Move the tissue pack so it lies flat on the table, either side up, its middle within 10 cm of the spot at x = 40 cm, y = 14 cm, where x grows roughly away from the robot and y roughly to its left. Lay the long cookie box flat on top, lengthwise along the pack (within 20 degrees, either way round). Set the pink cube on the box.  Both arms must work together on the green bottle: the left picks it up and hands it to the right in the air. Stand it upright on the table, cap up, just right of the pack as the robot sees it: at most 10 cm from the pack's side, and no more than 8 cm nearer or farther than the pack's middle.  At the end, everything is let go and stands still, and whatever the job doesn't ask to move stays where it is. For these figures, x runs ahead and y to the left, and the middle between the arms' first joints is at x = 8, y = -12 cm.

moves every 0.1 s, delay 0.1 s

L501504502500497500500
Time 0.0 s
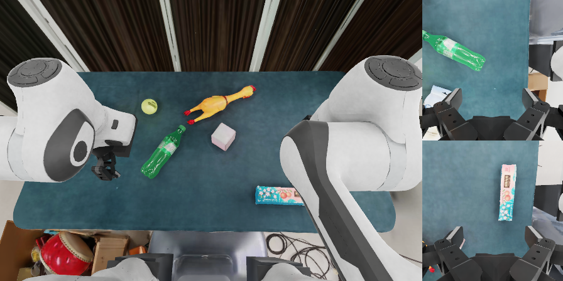C566 R560640300501600502499502400085e557558179 L440645302500600496492496400085e432557188

L502508504500494500500
L504520511500487500500
L506528516501481500500
L508538521501476501500
L510541522501472501500
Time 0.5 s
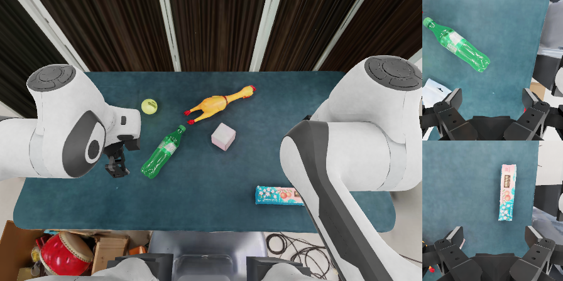C566 R560640300501600502499502400085e557558179 L441652306501600497510497401085e434555193

L510543524501471501500
L509542525501471501500
L509542524501471501500
L510541525501471500500
L509537522501475500500
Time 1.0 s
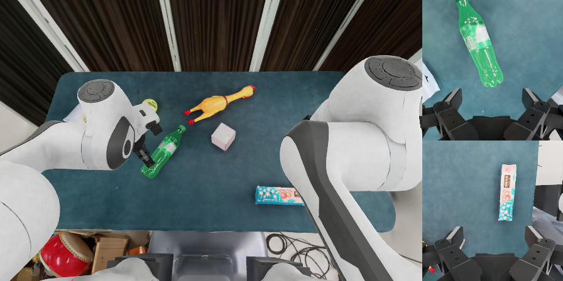C566 R560640300501600502499502400085e557558179 L446674317500600499560499420085e438550216

L507532519501478501500
L504519513501485501500
L503512508500492501500
L500504503500496500500
L500502502
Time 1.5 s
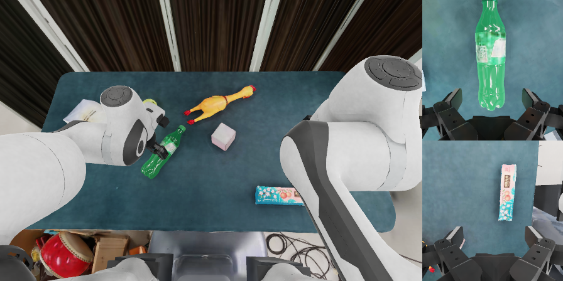C566 R560640300501600502499502400085e557558179 L449688325500600500584500445085e438551235

L500500501
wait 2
L500505500
L500509500
L500521500
L500528501
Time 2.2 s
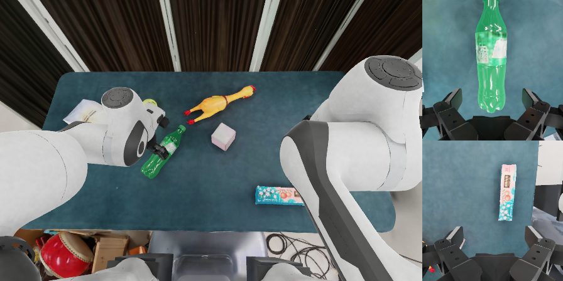C566 R560640300501600502499502400085e557558179 L449690325500600500584500446085e437551238

L500533501
L499532502
L499529502
L499529502
L500525502
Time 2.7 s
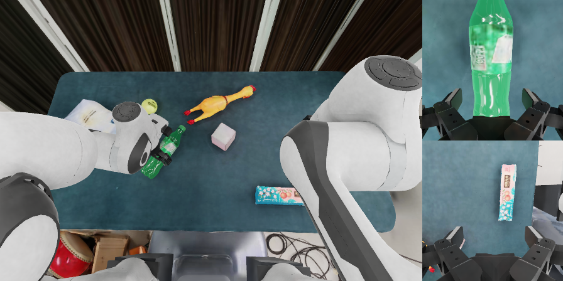C566 R560640300501600502499502400085e557558179 L449706325500600500584500446085e435556252

L500522501
L500514501
L500509501
L500504501500500500460
L500502501500500500460
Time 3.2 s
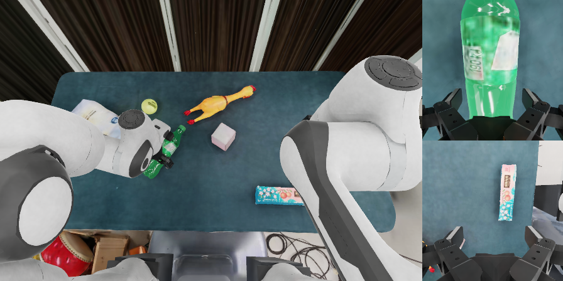C566 R560640300501600502499502400085e557558179 L449714325500600500584500446083e434560261

L500501501500500500460
L500501501500500500460
L500501501500500500460
L500501500500500500460
L500501500500500500460
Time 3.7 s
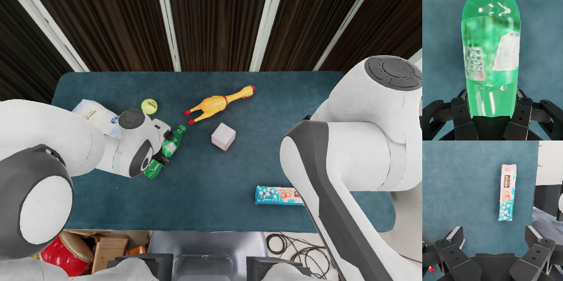C566 R560640300501600502499502400085e557558180 L449714325500600500584500446053e434560261

L500501500500500500460
R498501501499502502500 L500494500500500500460
R495502503498504504500 L500487500
R490506507494509508500 L500469500
R485508511491513512500 L500456498
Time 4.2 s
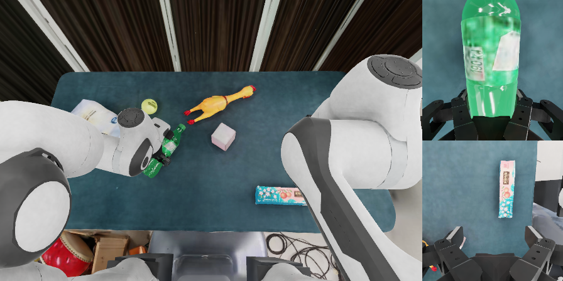C566 R558641300497600500494500400085e557557182 L449710326500600500584500446053e435558257

R481510515489516516500 L511451497502500499490
R479510516489519517500 L521455496505500497490
R477510515488520518500 L539464494509500493490
R477510515488519518500 L549468493512500491490
R477510516488519518500 L552475493513501491490
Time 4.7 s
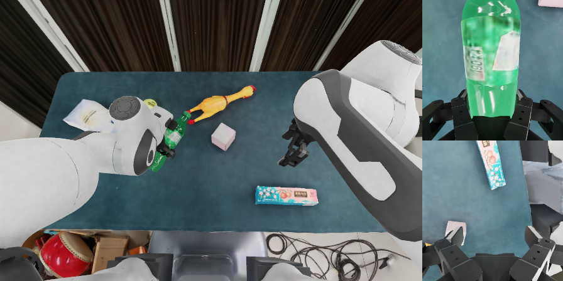C566 R548646307466593488465475410085e559551200 L460688325506599510584500446053e439551235

R478510516488519518500 L548480494512500493490
R477510516488519518500 L530487497509500495490
R478510516489519518500 L519491498506500497490
R477510516489519518500 L506497498
R477511516489519518500 L501499500
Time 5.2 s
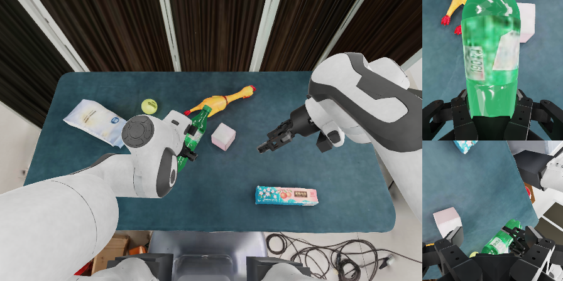C566 R537651315433573488450444434085e562550217 L478680323516595526584501446053e442550224

R478511517488520518500 L499500500
R478511517488520518500
R478511516489519518500
R477511516489519517500
R481510515490518515500
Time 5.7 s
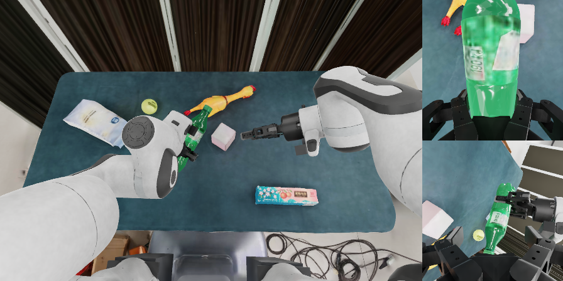C566 R525657324411546504455417468085e562551230 L478680323516595526584501446053e442550224

R483508514492516514500
R489505509495510509500
R492504506497506506500
R497501504498503502500
hold
